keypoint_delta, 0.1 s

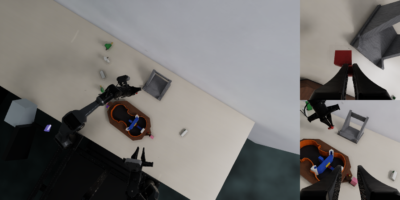R -58 1073 -188, 18 53 83, 98 -17 -10, 25. L -106 1221 161, 44 89 13, 88 -45 11, 9. Camera 1314, -1 100 8, 100 1 0

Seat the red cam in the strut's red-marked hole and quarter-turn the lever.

R481523505492483508483483514 L495492481495504479511496475
